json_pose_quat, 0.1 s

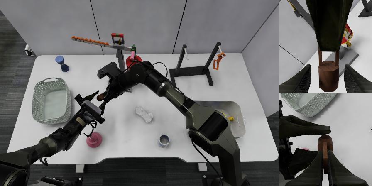R 334 139 207, 5 64 -77, 84 -44 -31, 5. L 334 170 172, 85 -44 -30, -53 -63 -57, 44. Camera -1 11 857, 46 0 -89, -1 -100 0
{"right": {"position": [0.334, 0.139, 0.207], "rotation": [0.286, -0.829, -0.444, -0.182], "gripper": 0.005}, "left": {"position": [0.334, 0.170, 0.172], "rotation": [0.048, -0.684, 0.427, -0.590], "gripper": 0.044}}

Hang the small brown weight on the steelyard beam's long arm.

{"right": {"position": [0.335, 0.138, 0.209], "rotation": [0.287, -0.830, -0.442, -0.183], "gripper": 0.000}, "left": {"position": [0.334, 0.169, 0.172], "rotation": [0.048, -0.684, 0.426, -0.590], "gripper": 0.046}}
